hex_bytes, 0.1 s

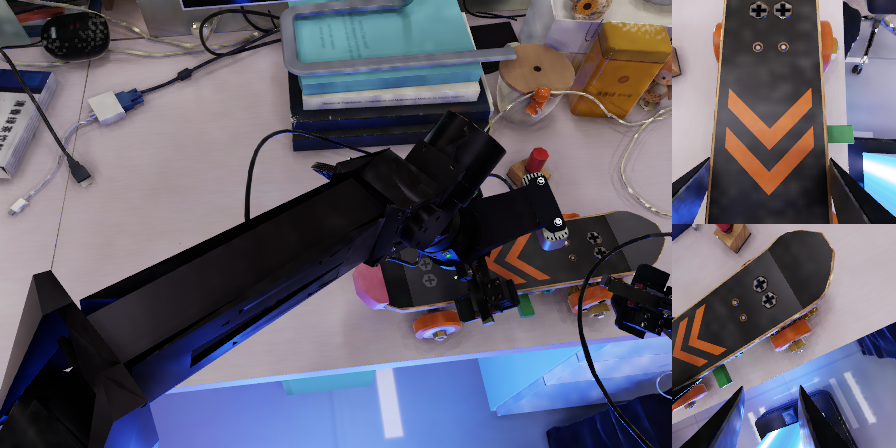R 295 482 179, -6 87 49, 91 25 -32, 36. L 174 530 252, 61 79 10, 16 1 -99, 80. Camera 605, 0 87 49, 100 0 0

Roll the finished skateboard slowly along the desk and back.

8008008008008008009527FA8027F88008008008D7
